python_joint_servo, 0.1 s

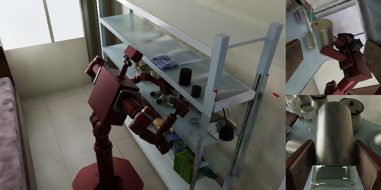R joints 158 -96 -81 -111 31 101 -28, 612 -155 123, 66 57 -49, 65 -76 -1, 39. L joints 16 92 -46 -86 -73 38 -37, 608 -53 148, 24 -97 -4, -30 -11 95, 63. Base. Camera -418 -1362 1245, 41 72 -56, 87 -49 0
right.servo_j([2.749, -1.680, -1.406, -1.944, 0.547, 1.767, -0.490])
right.gripper.move(0.039)
left.servo_j([0.273, 1.613, -0.799, -1.493, -1.282, 0.665, -0.637])
left.gripper.move(0.063)
base.move(0.000, 0.000, 0.000)

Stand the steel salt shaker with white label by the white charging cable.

right.servo_j([2.749, -1.714, -1.432, -1.976, 0.534, 1.769, -0.472])
right.gripper.move(0.027)
left.servo_j([0.270, 1.616, -0.798, -1.488, -1.282, 0.664, -0.637])
left.gripper.move(0.062)
base.move(0.000, 0.000, 0.001)
